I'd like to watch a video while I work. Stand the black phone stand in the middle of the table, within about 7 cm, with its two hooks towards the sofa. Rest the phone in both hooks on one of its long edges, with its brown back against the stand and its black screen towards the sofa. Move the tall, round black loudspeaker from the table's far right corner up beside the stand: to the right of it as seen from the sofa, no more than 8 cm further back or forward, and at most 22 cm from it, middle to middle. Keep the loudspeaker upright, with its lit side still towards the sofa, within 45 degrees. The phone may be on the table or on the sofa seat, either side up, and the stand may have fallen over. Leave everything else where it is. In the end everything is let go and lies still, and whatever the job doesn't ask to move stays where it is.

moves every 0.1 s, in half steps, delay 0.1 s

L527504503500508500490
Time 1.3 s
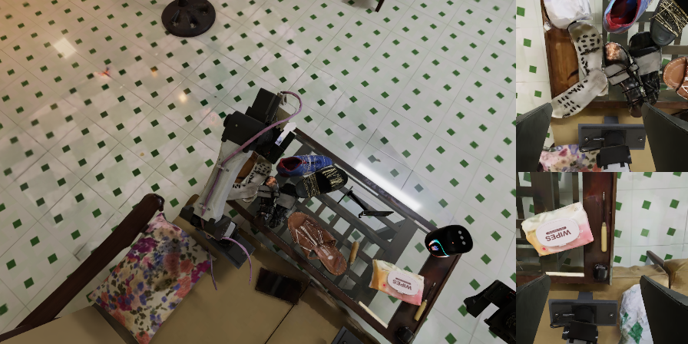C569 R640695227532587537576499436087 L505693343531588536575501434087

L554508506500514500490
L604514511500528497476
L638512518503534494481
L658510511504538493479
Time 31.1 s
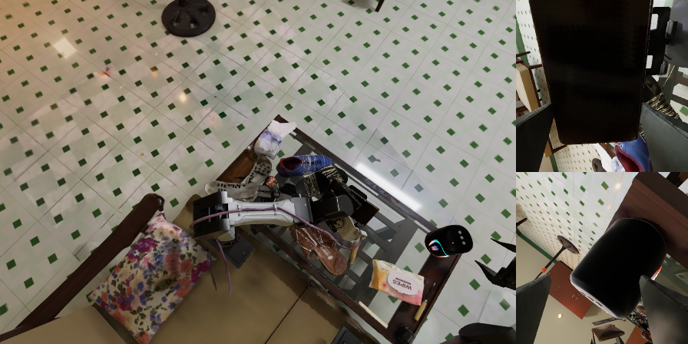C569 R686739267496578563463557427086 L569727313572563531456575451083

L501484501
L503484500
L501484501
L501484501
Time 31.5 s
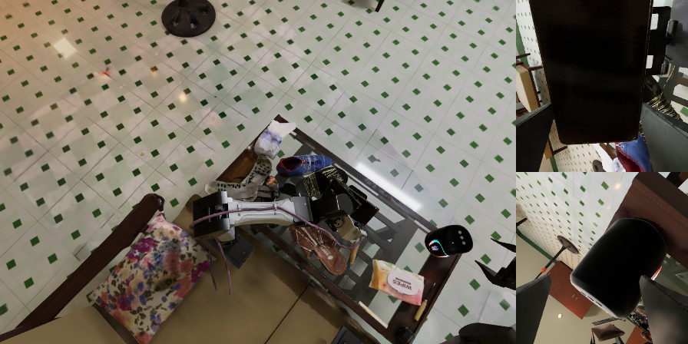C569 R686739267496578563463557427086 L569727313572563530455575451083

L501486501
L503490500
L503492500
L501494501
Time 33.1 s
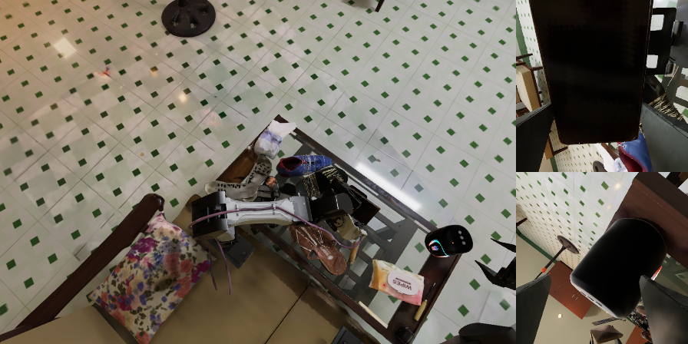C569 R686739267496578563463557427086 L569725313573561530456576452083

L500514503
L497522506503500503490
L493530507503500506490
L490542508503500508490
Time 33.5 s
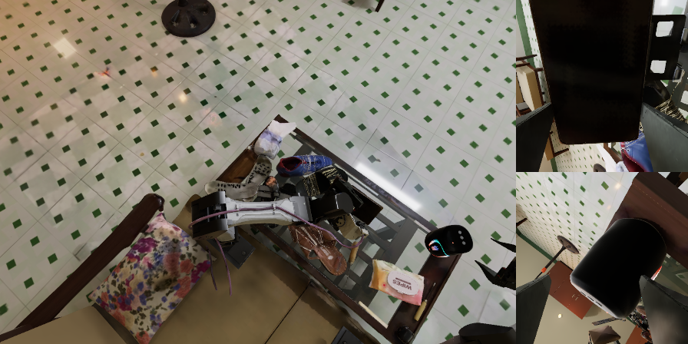C569 R686739267496578563463557427086 L571723313575558531460578452083

L486552506502500513490
L485560505501500514490
L483568504501500514490
L483572504501500514490
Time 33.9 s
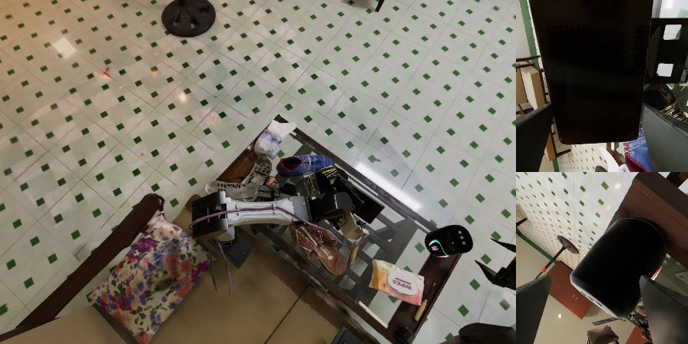C569 R686739267496578563463557427086 L572723314577556531461579453083

L482574502501500517490
L482576502499500518490
L483574504499500518490
L483578504499498518490
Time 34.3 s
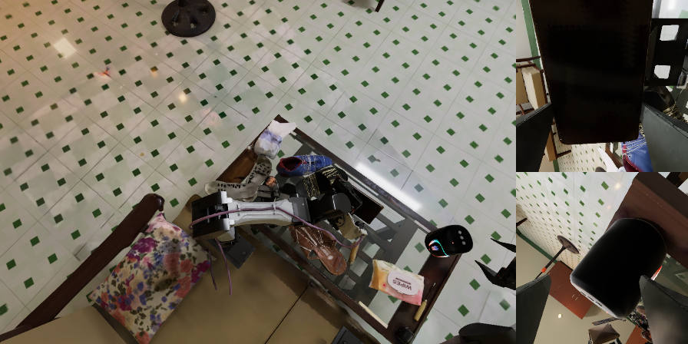C569 R686739267496578563463557427086 L572725314577555531462580454083

L482580502499498518490
L482582502499500518490
L480576501499500518490
L480572501499500518490
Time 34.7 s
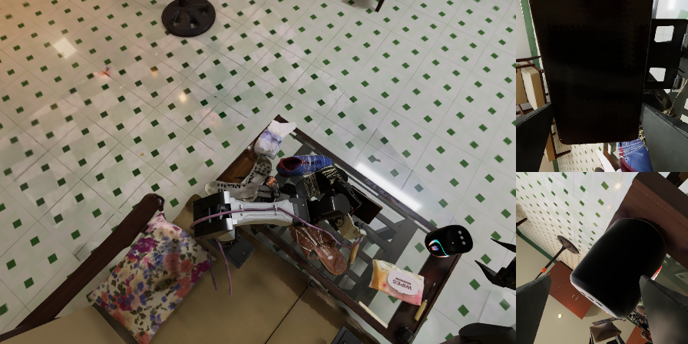C569 R686739267496578563463557427086 L572727314577555531462580454083

L482568502498500517490
L482566502499500516490
L480566501498498517490
L480564501499498518490
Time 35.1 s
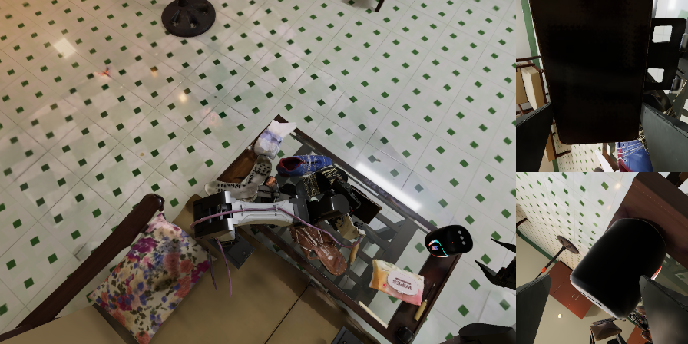C569 R686739267496578563463557427086 L572728314577555532462580454083

L480562501499500518490
L482562499499500518490
L483552501499500516490
L489530501500500508490
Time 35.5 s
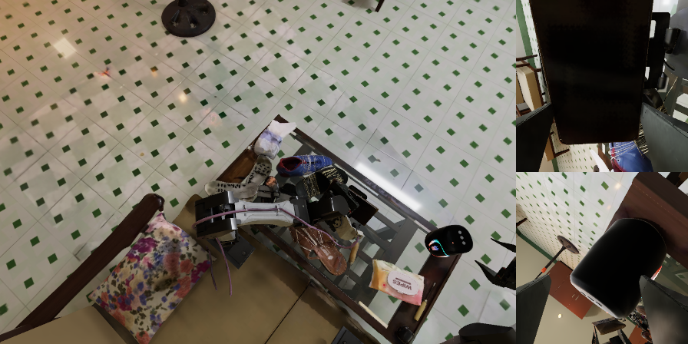C569 R686739267496578563463557427086 L570733314575559531458578453083

L493512502
L496504502
hold
hold
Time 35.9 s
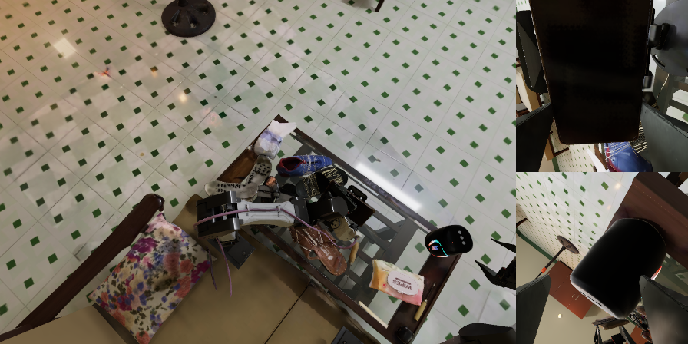C569 R686739267496578563463557427086 L570736314573560531456577454083

hold
hold
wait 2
L500500500500500500514
L500500500500500500505
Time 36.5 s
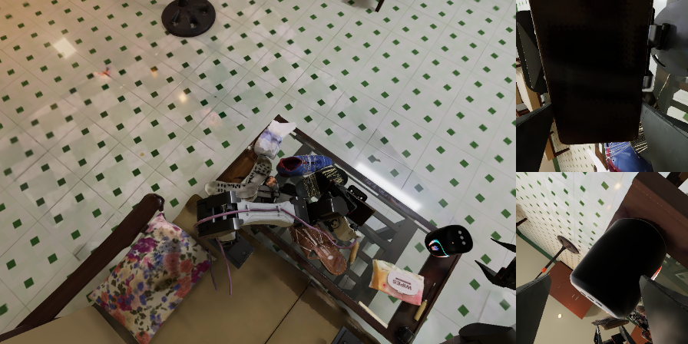C569 R686739267496578563463557427086 L570736314573560531456577454083

hold
hold
R497520503496500502494 L500496497
R494538503490500505494 L496492496
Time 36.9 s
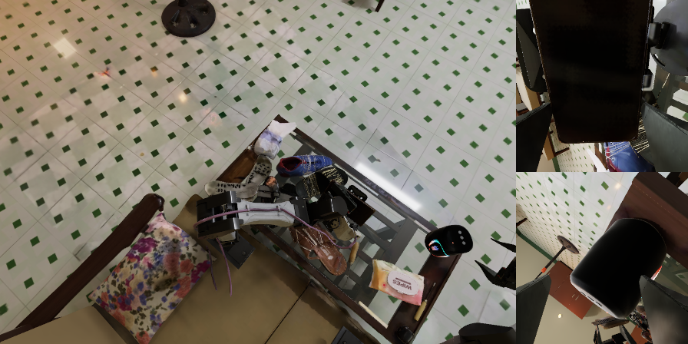C569 R686739267496578563463557427085 L569736314573560531456577454086

R490576505482500508484 L491488495
R486610506475500512487 L485482492
R476624511471500517488 L475474486
R467622516468500517494 L468468482
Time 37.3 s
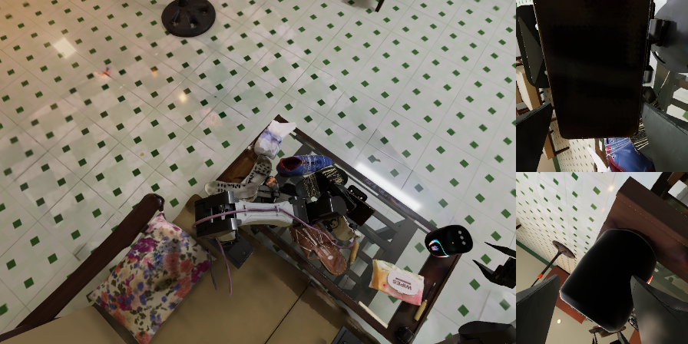C569 R686749267493582556460549423066 L568734314573561532456577454086

R464598516472500515495 L452458475
R464574513475500512500 L442450466
R469554507479500511500 L453456465
R475542504483500509500 L468464473
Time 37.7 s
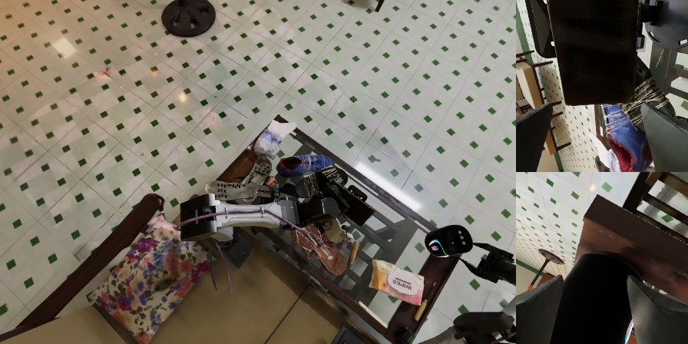C569 R682760269488588547458539418062 L559727311573560532456578455086

R483530504489500506500 L482486481
R490520505493500502500 L491496486
R492512506 L495500487
R489512506 L497502489
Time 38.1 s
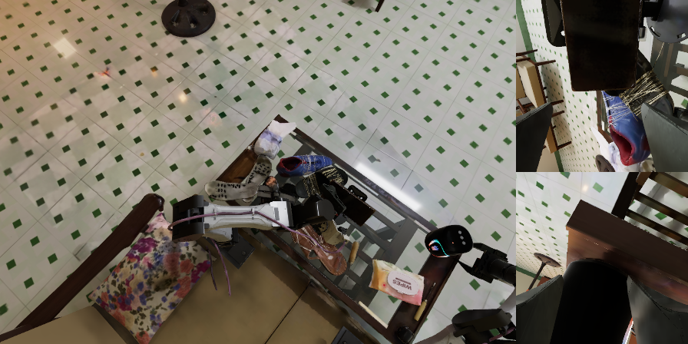C569 R681762269487589544457535417062 L557725310573560533457578454086

R489512506 L498500487
R489512506 L498500487
R489510506 L498500490
R492510503 L500498494
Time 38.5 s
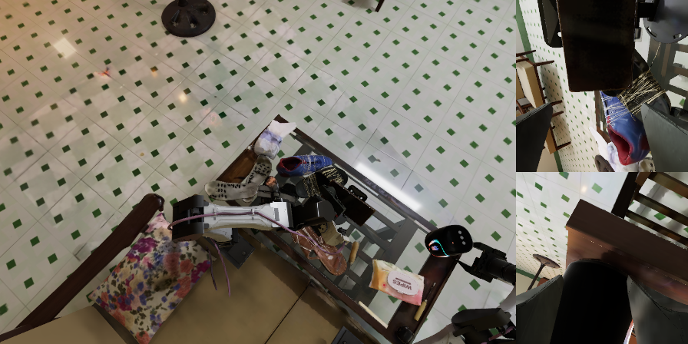C569 R680763269487589543458534416062 L557725309573560532456577454086

R496508499
R497508497
R498508496
R500504497
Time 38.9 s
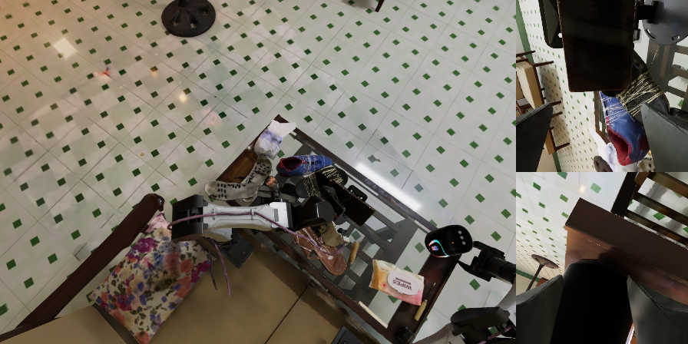C569 R680763270486590542458534416062 L557725309573560532457577453086

R497502497
hold
hold
hold
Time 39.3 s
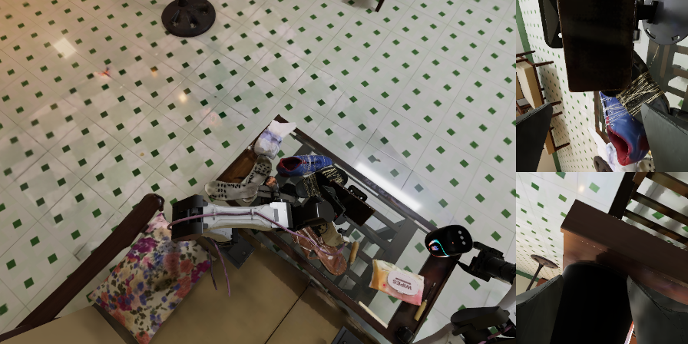C569 R679764269486590542457533416062 L557725309573560532457577453086

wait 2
R496498502 L490494505496494499500
R489496506 L479490511490488496500
R477492514 L464478521483476489500
R469480525503498494500 L453466530474466484500
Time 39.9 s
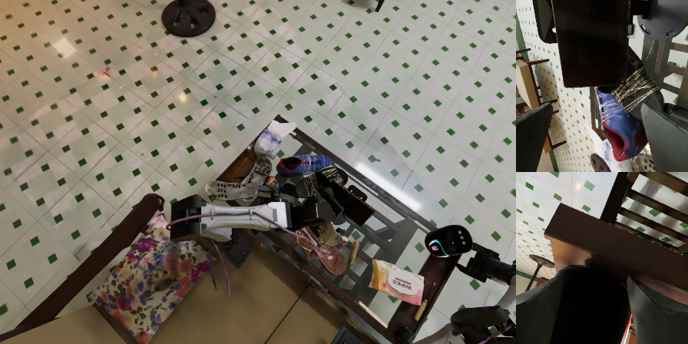C569 R677767269483590541456530415062 L554725309572562532457576451086

R446476532500494494500 L445462539471460482500
R428476534500490494500 L448458539468456479500
R417476535498488496500 L452450538468456476500
R417476532498488496500 L455446537466458475500
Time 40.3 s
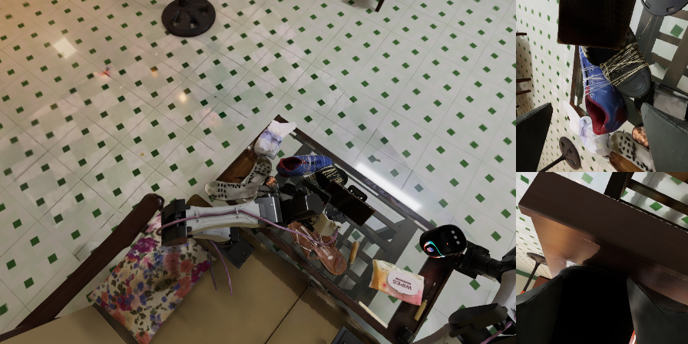C569 R669767272482590540458529414061 L543723314567564538471569434086

R419476532498490496500 L456442536466458472500
R421476530498490496500 L458444532466460472500
R419474532498490496500 L457446529465460473500
R419474532500490494500 L457448529465462473500
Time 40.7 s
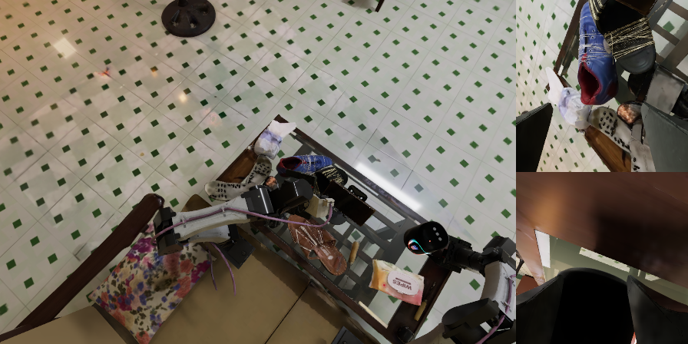C569 R655767276479591535463526411061 L533718321561566544494559420086

R419472532501490496500 L459446527466462472500
R419472532501492496500 L459448527468464473500
R421472533503492497500 L464450524470468473500
R421470533503492497500 L470452521473472476500
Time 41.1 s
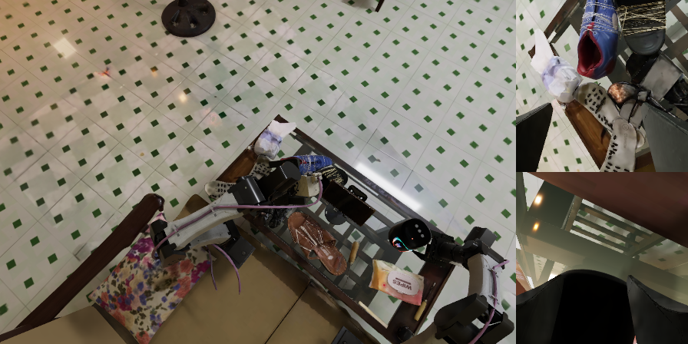C569 R641767279476592531468523408061 L523713326556569547518545413086

R428470532503492497500 L484460512479480478500
R433470531503492497500 L495464509485488481500
R452468526504496496500 L504474504491494486500
R467468521507498495500 L507476504494498489500
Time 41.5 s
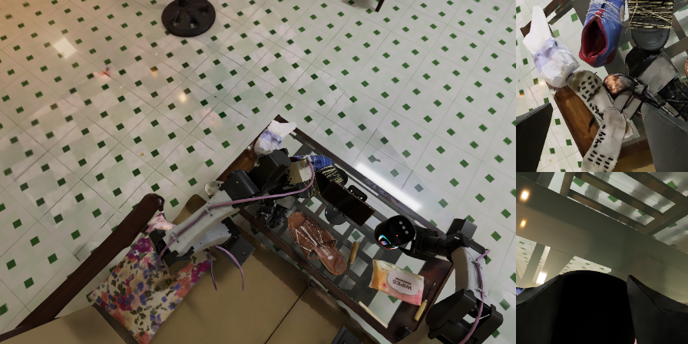C569 R629768282474593527472519406061 L518710329554570547532534412086

R485468516508500494500 L509478502498500490500
R495468514508500494500 L509480505500502492500
R498468514510498495500 L509480505500502492500
R498468514510498495500 L509480505501502493500
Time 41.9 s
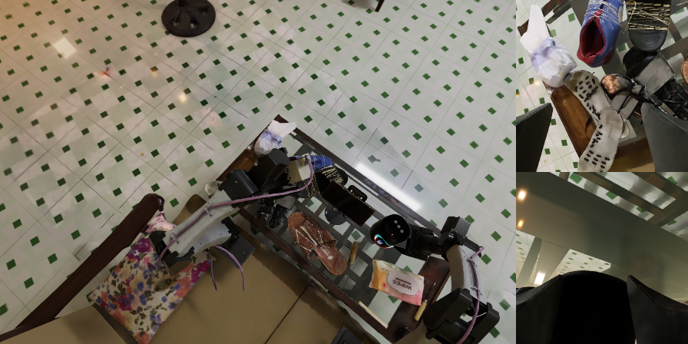C569 R626768283473593526473518406061 L517710329555570546533532411086

R498468514510498495500 L509482502
R498468514510498495500 L506490503
R499468513510498495500 L504496504
R499472513508500497500 L503498503
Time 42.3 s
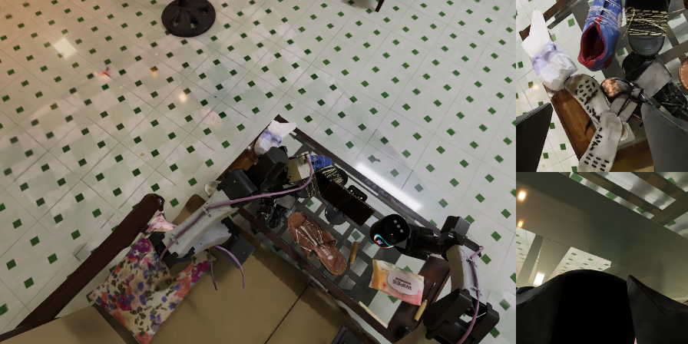C569 R626767283474593526473519406062 L518708329557568546534531411086

R502480510507500498500 L503498503
R500494506
hold
hold
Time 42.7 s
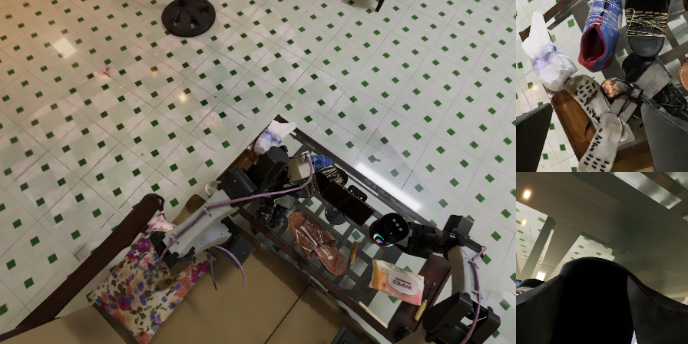C569 R626763284476593529474523406062 L518707329557568546534531411086

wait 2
R507502498
R514502497
R538496491
R560492487
R580462486
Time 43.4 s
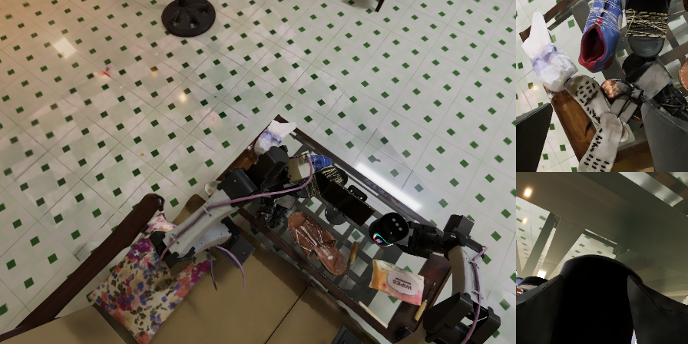C569 R627761285476592530474524407062 L519707329558568546534531411086

R585450481
R570426483496498499508
R556408489498496496508
R545410492498496496517
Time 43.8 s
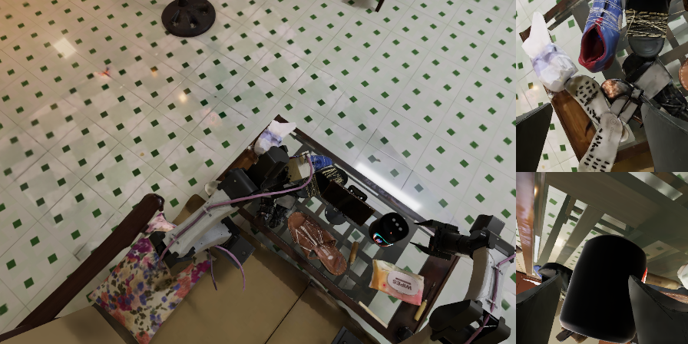C569 R637744283475592530472523407069 L519707329558568546534531411086

R542420492500496497512
R536456493497496497512
R534484493496498499506
R528512493
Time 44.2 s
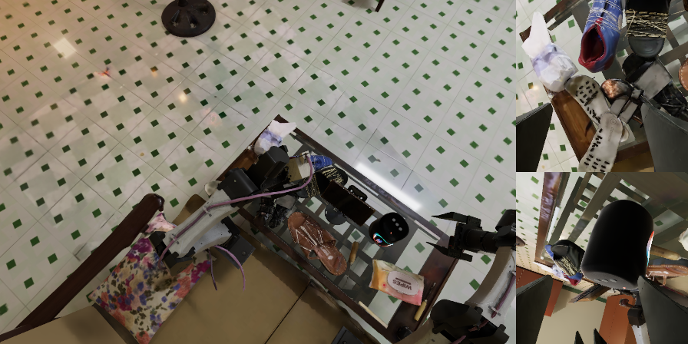C569 R640729283476592532473526407084 L519707329558568546534531411086

R525524490494498500500
R522530488493500502500
R521530486493500502500
R519530488492500503500
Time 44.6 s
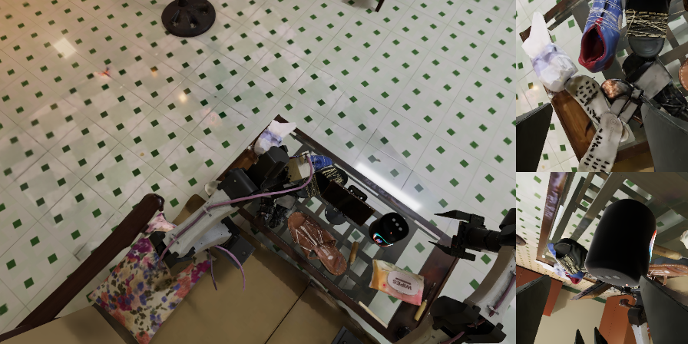C569 R641727284477591533474527407086 L519707329558568546534531411086

R518530486492500503500
R515526489493500502500
R511514494
R504504496
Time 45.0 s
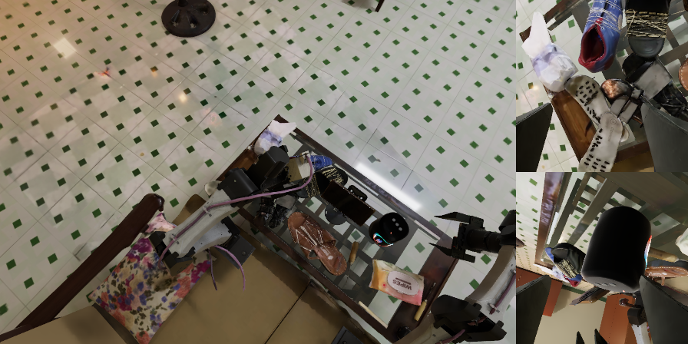C569 R643731283475592531473524407086 L519707329558568546534531411086

R503500497
hold
hold
hold
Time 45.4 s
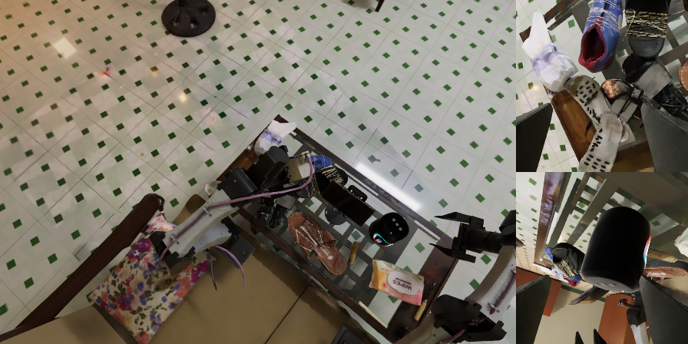C569 R643731283475592531474524407086 L519707329558568546534531411086

hold
hold
hold
hold
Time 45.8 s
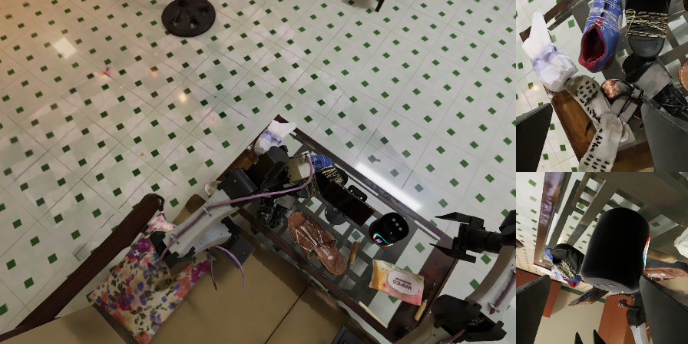C569 R643731282475592530474524406086 L519707329558568546534531411086

hold
hold
hold
hold
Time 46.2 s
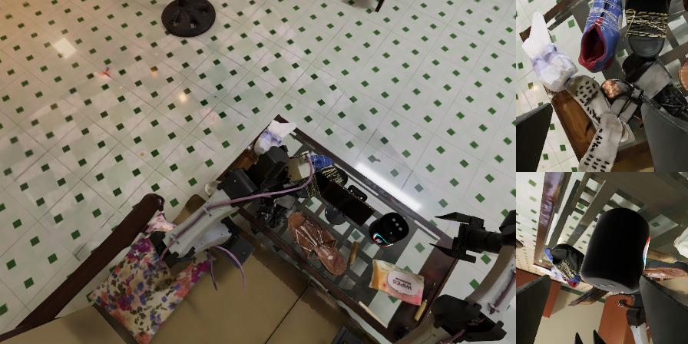C569 R643731282475592530474524406086 L519707329558568546534531411086

hold
hold
hold
hold
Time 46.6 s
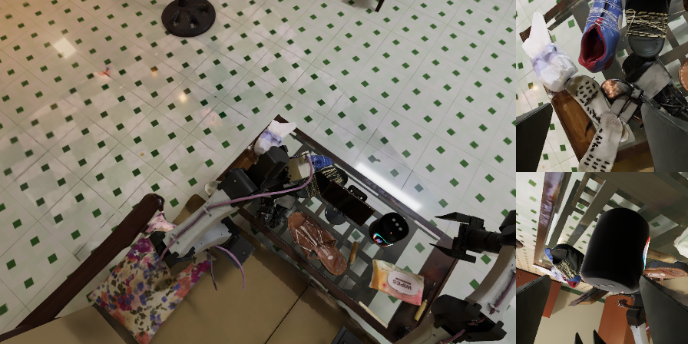C569 R643731282475592530474524406086 L519707329558568546534531411086

done
